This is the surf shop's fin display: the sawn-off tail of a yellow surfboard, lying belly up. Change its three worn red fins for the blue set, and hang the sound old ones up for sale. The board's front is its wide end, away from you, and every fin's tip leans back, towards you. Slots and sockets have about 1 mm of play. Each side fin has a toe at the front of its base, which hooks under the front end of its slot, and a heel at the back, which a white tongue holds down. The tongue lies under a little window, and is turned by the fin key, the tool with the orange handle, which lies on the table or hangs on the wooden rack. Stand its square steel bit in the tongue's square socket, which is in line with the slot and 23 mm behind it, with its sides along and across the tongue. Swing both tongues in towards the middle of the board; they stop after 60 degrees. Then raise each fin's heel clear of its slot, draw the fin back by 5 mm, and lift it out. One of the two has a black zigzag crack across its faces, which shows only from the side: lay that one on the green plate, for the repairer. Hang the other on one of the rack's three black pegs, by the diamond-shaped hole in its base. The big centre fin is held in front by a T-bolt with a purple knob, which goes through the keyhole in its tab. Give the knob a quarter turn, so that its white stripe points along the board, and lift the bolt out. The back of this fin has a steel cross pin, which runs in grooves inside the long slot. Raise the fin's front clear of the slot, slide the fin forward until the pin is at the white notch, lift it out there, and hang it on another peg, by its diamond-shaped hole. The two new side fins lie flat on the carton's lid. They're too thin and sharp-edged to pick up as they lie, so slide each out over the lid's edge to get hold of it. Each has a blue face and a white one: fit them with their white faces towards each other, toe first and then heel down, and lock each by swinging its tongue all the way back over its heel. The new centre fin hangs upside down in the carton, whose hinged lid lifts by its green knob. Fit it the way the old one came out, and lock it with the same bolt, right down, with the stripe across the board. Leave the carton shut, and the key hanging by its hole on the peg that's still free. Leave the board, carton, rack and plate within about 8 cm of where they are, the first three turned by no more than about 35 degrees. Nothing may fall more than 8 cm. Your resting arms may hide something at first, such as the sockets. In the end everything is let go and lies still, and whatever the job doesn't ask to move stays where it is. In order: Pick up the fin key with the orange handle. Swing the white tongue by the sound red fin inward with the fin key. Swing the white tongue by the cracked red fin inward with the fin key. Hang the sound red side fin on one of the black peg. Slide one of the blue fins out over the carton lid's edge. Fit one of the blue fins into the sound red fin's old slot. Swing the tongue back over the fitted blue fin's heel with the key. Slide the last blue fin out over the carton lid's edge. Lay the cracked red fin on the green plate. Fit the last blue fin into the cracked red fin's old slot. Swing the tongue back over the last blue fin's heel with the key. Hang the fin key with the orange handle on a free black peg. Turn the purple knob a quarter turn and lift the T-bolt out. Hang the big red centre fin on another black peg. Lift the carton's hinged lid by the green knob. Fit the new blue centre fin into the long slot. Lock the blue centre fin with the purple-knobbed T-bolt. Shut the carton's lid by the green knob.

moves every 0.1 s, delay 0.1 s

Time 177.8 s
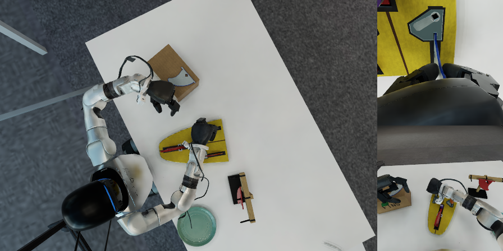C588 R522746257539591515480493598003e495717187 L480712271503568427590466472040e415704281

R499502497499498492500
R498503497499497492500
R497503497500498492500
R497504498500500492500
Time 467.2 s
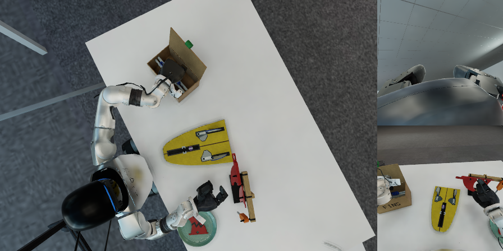C588 R526710201524431568596529495040e466736150 L485731309498600499575502566035e435696283

L503495501
L503495501
L503495501
L503495501
L503495501
L503495501
L502496501
L502497501
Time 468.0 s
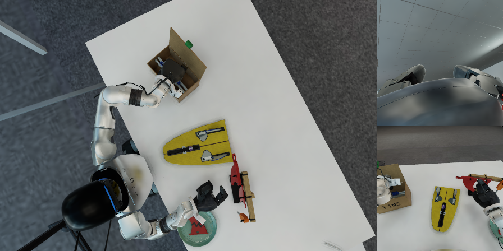C588 R526710201524431568596529495040e466736150 L486730309499600500575501566035e435696283

L501498500
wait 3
L501504500
L501509501
L500513500
L500512500
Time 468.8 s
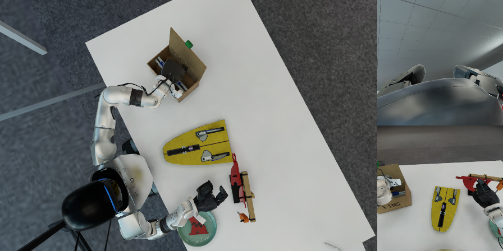C588 R526710201524431568596529495040e466736150 L486732310500600501575499566035e435696282

L500511499
L500510499
L500510499
L500510499
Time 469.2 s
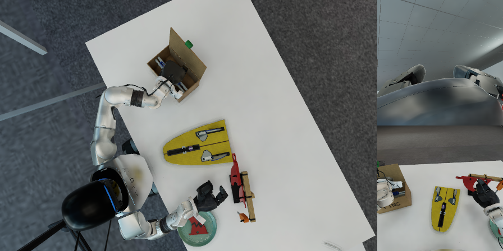C588 R526710201524431568596529495040e466736150 L486735310500600502575499566035e435699282

L499509499
L499507499
L500504499
L500503498498500500467
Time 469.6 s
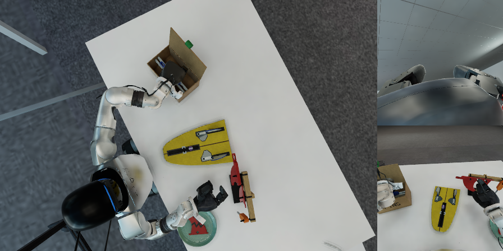C588 R526710201524431568596529495040e466736150 L486737310500600502575498566035e435700282

L499503498498500501467
L500503498498500501478
L499503499499500501493
L499503498499500501493
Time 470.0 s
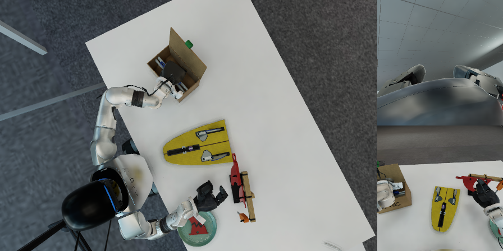C588 R526710201524431568596529495040e466736150 L486737310500600502575499566011e435700282

L499503498499501500493
L499503499
L499502499
L499503499
L499503499
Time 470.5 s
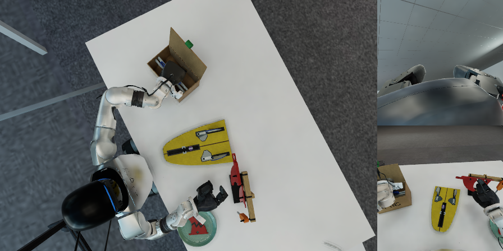C588 R526710201524431568596529495040e466736150 L486737310500600502575498566011e435700282

L499503499
L499503499
L499503499
L499503499
L499502499
L499502499
L499502499
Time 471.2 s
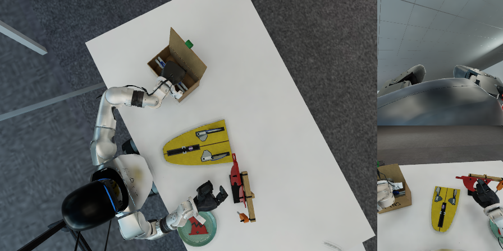C588 R526710201524431568596529495040e466736150 L486737310501600502575498566011e435699282

L499502499
L499502499
L499497499
L499492499
L499481499
L500471500
L499464500
L499462500
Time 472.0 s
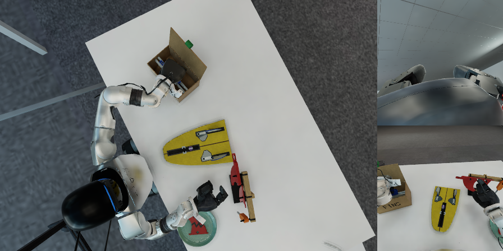C588 R526710201524431568596529495040e466736150 L486730310500600500575500566011e435696282

L499461501
L500461501
L499461501
L499461501
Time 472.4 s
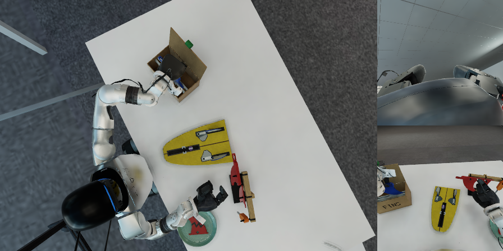C588 R526710201524431568596529495040e466736150 L487716309501600500576500565011e434689282

L497470497498500496493
L496479493496501490493
L495486486492502483493
L497489482491504479493
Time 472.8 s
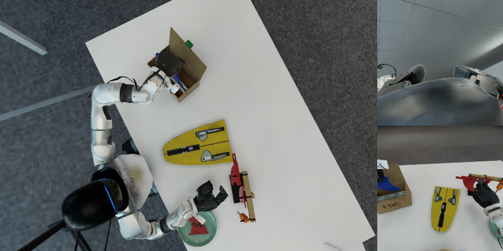C588 R526710201524431568596529495040e466736150 L485707308506600497576497565011e431685282

L498490480490505477493
L499489479491505476493
L499488478491505476493
L499487478491505476493
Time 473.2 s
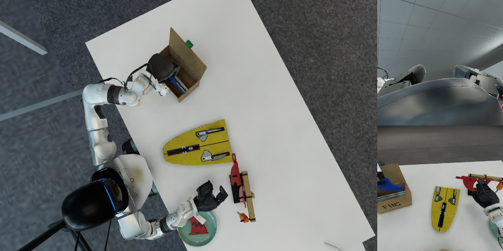C588 R526710201524431568596529495040e466736150 L483707303529595485576486563011e422686282

R495500508497496494500 L499486478491505475493
R491500516495492487500 L501485478491506474493
R488502522493489483500 L502482477491506473493
R488501523493489482500 L505477476492507471493
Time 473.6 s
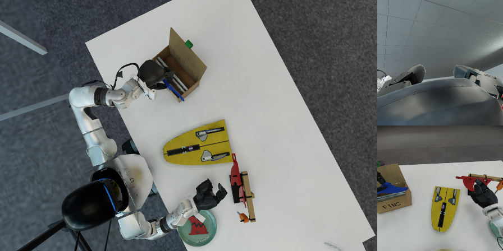C588 R524710204515432571598521500040e466736151 L479710297547584473574479564011e411687279

R488500524493489481500 L506471477494507469493
R488500524492489481500 L502474481496505471493
R487500524492489481500 L497487484496503476493
R487500524493489481500 L496493483495504478493
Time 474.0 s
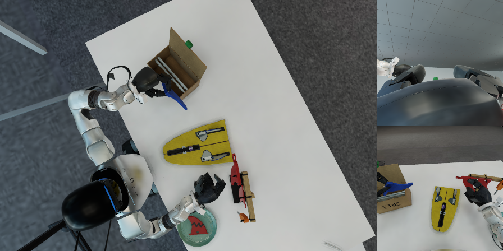C588 R520710212490437577599500512040e469736152 L480706289569560460568464564011e405698277

R487500524493489481500 L495496483495504478493
R487500524493489481500 L495497482494504479493
R487500524493488481500 L495499481494505479493
R487501524493488481500 L496500480494505479493
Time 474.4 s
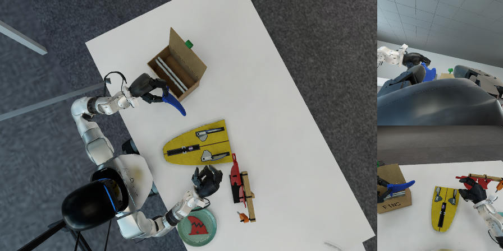C588 R515710220467448579594481527040e474735155 L478706284581536453559453566011e400712272

R487501524493488481500 L495503479493505479493
R487501524493489481500 L496505478493506480493
R487500525493489481500 L496506477493506480493
R487500525493489482500 L496506477493507480493
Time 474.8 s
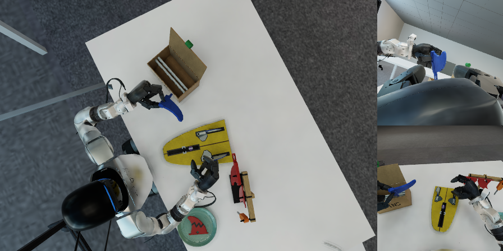C588 R510711228446464576583464542040e479734159 L477707278585509448547445569011e398723263

R487500524494488482500 L495507476492507480493
R487500524494488482500 L495508475492507480493
R487500524494489481500 L495509474492507479493
R487500524493489481500 L496508474492507479493
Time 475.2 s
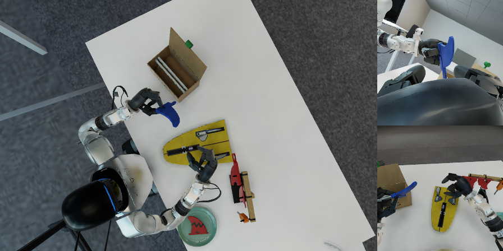C588 R506711236430483569567452556040e485731164 L475709273582482446536442573011e399731252

R487499524493489481500 L495509474492508479493
R487499524493488481500 L495509474492508479493
R492499516496492487500 L497505480495506486493
R493499514497493489500 L497504481495506487493
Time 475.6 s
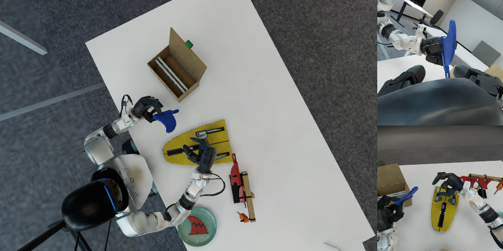C588 R501712244420504559548445568040e490727170 L473713267572458445525442578011e403736243

R493498514497494489500 L497504481495506487493
R492496516497493488500 L497505481494506486493
R495496511498495492500 L498503485496505491493
R496496509499496493500 L499500490498504495493
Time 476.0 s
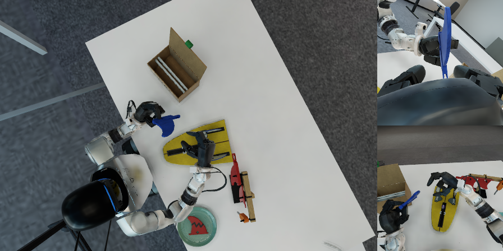C588 R499713248416516552536443574040e492725174 L473715263564447445520443579011e406738239

R497495508499497493500 L499498492499503497493
R496495510499496492500 L500497493498503497493
R495495510499496492500 L500497493498503498493
R496495510499496493500 L500497494498503498493
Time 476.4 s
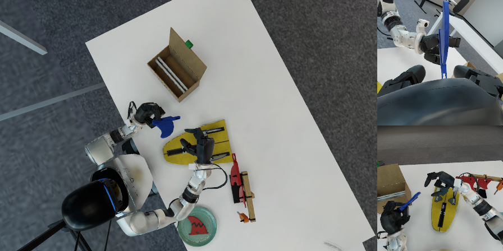C588 R497713250416523549529443577040e494723177 L472716262563445445519442579011e407739238

R496495509499496493500 L500497494499503498493
R498494506500497495500 L500497494499503498493
R499494504501498497500 L500497494499503498493
R500494503 L500497494499503498493
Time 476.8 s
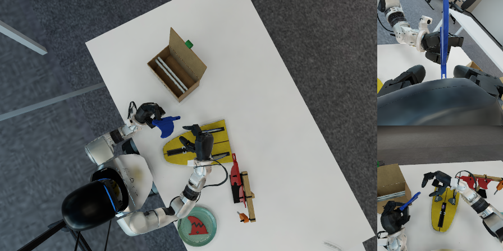C588 R496713252415529545523444579040e494722179 L473716262563445445519442580011e407739238

R500493503 L500497494499503498493
R499492502 L500497494498503498493
R500492502 L500496494498503498493
R500492502 L500496494498503498493
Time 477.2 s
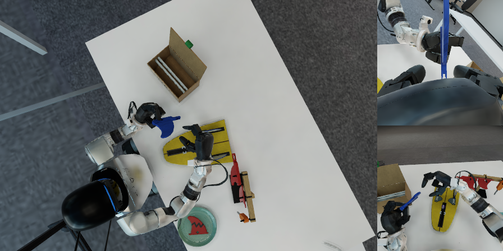C588 R496714252415528544523444579040e494722179 L473716262563445445519442579011e407739238

R500492502 L500497494499503499493
R500493502 L500497494499503499493
R500492502 L500497494499503499493
R500492502 L499497494498502498493
R500492502 L499497494498502498493
R500493502 L499497494499502498493
R500492502 L500497493499503499493
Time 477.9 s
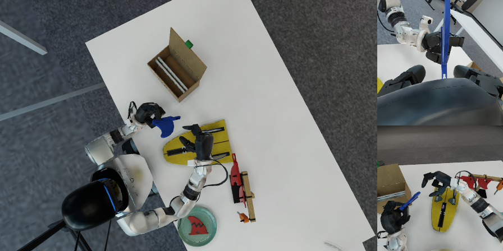C588 R496714252415528544523444579040e494722179 L473716262563445445519443580011e407739238

R500492502 L500497493499503499493
R500493502 L500497494499503499493
R500493503 L500498494499503499493
R500492502 L500498494499503498493
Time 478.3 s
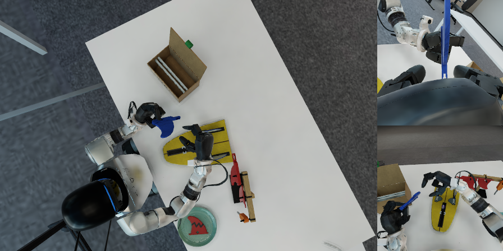C588 R496714252415528544523444579040e494722179 L473716262563445445519442580011e407739238

R500492502 L500498494499503498493
R500492502 L500497493499503499493
R500492502 L499497493498503499493
R500492502 L500497493498503498493
R500494502 L500497494499503498493
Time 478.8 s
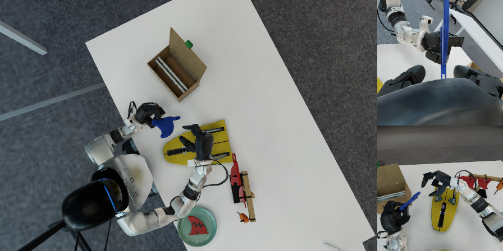C588 R496713252415529544522443579040e494721179 L473716262563445445519442579010e407739238

R500495502 L500497494499502498493
R500495502 L500497494499502499493
R500495502 L500497494499502499493
R500495502 L500497494499503499493
